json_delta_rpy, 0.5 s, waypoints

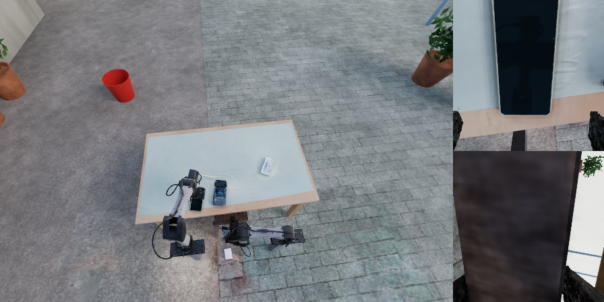R 200 6 261, 93 14 -33, 33 2 94, 58. L 283 244 636, 10 -2 -99, -16 -99 0, 93. Camera -199 92 1910, 53 -5 -85, -10 -99 0

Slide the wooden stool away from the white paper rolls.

{"right": {"position": {"x": -12.6, "y": -3.1, "z": -12.8}, "rotation": {"roll": -0.4, "pitch": 1.1, "yaw": -0.2}, "grip": 1.00}, "left": {"position": {"x": -0.1, "y": 0.1, "z": -0.2}, "rotation": {"roll": -0.2, "pitch": -0.1, "yaw": 0.2}, "grip": 1.00}}
